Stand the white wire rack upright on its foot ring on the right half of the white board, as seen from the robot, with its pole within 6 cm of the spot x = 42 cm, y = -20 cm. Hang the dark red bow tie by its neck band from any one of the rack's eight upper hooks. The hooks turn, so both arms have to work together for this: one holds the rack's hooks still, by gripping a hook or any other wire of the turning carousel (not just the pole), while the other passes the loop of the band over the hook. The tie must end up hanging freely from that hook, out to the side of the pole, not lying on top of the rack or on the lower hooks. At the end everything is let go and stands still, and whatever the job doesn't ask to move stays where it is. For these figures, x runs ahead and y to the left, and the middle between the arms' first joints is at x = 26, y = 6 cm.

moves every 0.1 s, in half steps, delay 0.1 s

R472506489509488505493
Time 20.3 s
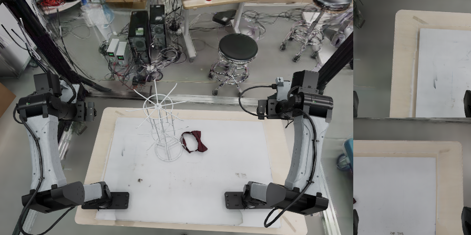C561 R586664349501587548600498501098 L403665350500589545600498503098

R445510479517476510493
R445502479519478510500
R434492474526474511492
R424498475528470513492
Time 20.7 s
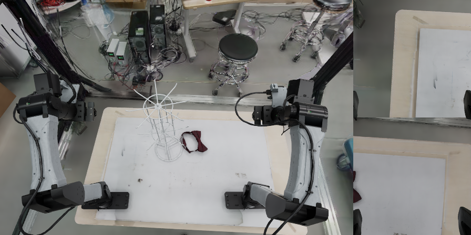C561 R580667346495585553600501509090 L403665350500589545600498503098

R437502477520474512500
R435500476522472513493
R427502477526468515493
R437502477520474514500
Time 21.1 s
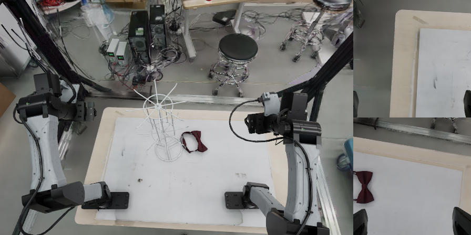C561 R569670342481576562597504525078 L403665350500589545600498503098

R432498472522472513492
R426500475524468515492
R441502475518476514500
R436500472518474516493
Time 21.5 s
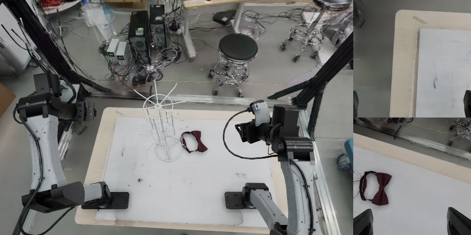C561 R560671339469568566592505538071 L403665350500589545600498503098

R428500471522472517493
R441504475516478514500
R440504471516478516492
R432504472520476518492
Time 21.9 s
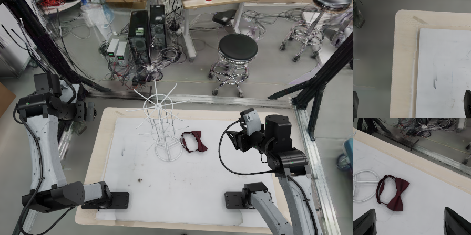C561 R550672335455558568585504553062 L403665350500589545600498503098

R446504474514480514500
R448506472514482514493
R440504473518478516493
R453504476514484512500
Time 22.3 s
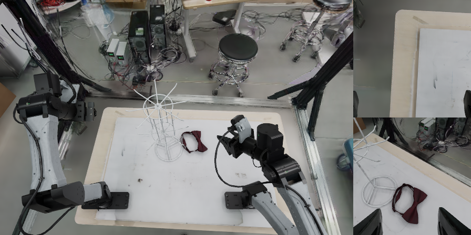C561 R539674331440546565575503566052 L403665350500589545600498503098

R459506479511486511492
R458502483516488512492
R457504479516486512500
R476502489509494507500
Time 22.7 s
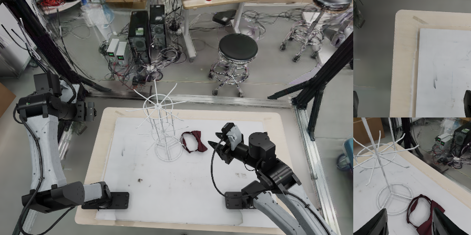C561 R530675326429537560565501576043 L403665350500589545600498503098

R483500492507496507493
R481494494509496509493
R479496491509494509500
R483496492507496507500
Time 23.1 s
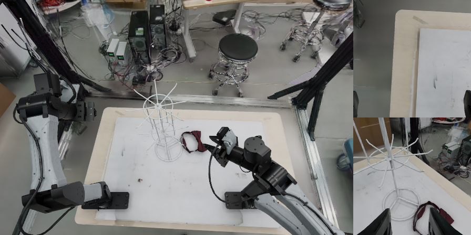C561 R525677324424531557559498581037 L403665350500590545600498503098

R485496494507496507500
R487494495507498507500
R487494494505498505500
R487494494505498505500
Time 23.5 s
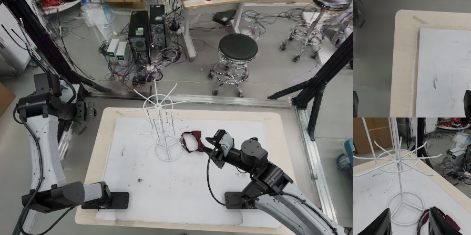C561 R522678323421529555556497583037 L403665350500590545600498503098

R492492497505498505500
R498494500503500506500
R500492502
R500490500
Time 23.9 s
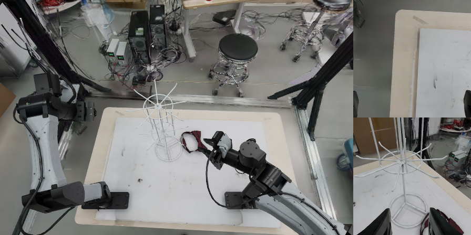C561 R520678322420527553555496584037 L403665350500590545600498503098

R500490500
R500490500
R500492498
R500494498
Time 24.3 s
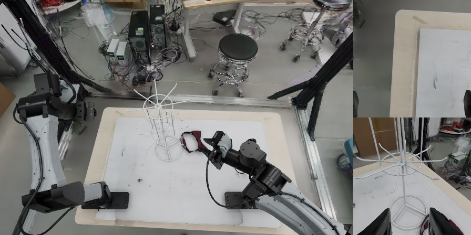C561 R520677322420526554555496584037 L403665350500590545600498503098

hold
hold
hold
R479498523
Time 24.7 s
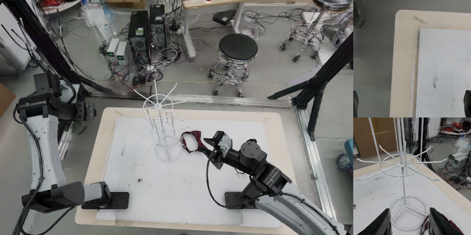C561 R520677322420525554555496584037 L403665350500590545600498503098

R459498543
R450510552
R446510555495500495500
R443494557
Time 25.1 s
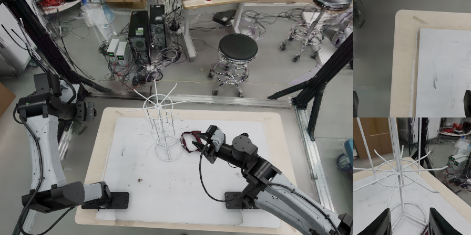C561 R513679330420526554555497584037 L403665350500590545600498503098

R444480555
R440472554
R440472552
R441468547504498503500
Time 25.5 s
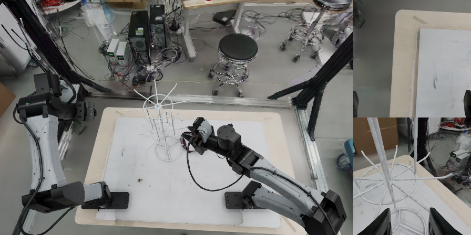C561 R505681338420528553555497584037 L403665350500590545600498503098

R460470533
R463470527
R463466525507500505500
R461468527506502503500
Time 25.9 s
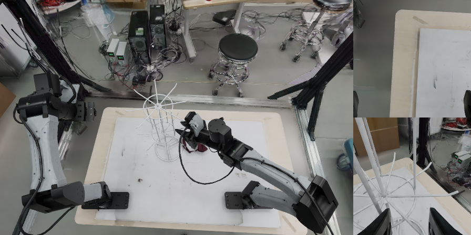C561 R498681343420529552554497584037 L403665350500590545600498503098

R469474524
R472472522504502503500
R476470521504502503500
R476470521504502503500
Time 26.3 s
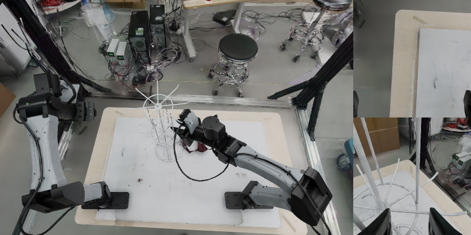C561 R494681345420529552554497584037 L403665350500590545600498503098

R476470519504502503500
R474472519504502503500
R478472517504502503500
R484472514506502503500
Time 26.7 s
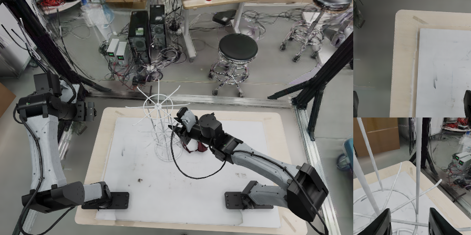C561 R491681347420529552554498584037 L403665350500590545600498503098

R489470511507502505500
R489470509506502503500
R491474509
R491476509
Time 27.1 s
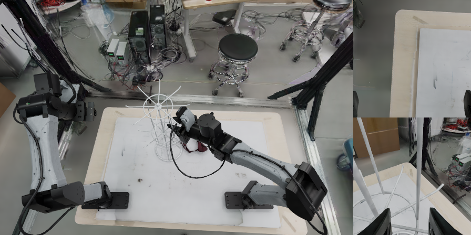C561 R491680348419528552554497584037 L403665350500590545600498503098

R493482507
R497492504
hold
hold
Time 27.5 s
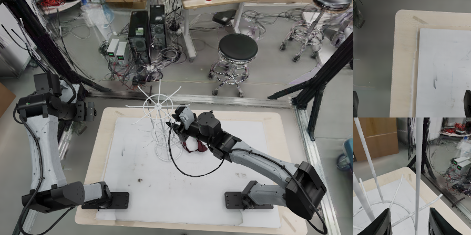C561 R490677349420526553555496584037 L403665350500590545600498503098

hold
hold
R493500505500490500500
R485500510500480500500
R487502506500480500500
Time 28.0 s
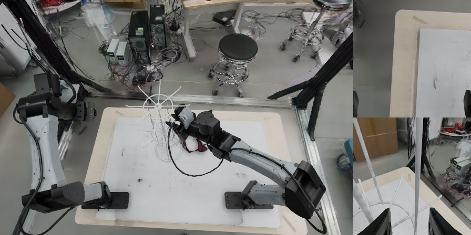C561 R489677349419526553553496584037 L403665350500590545600498503098

R488500503500478502500
R488496501500476502500
R486494504500476504500
R486494504500474504500
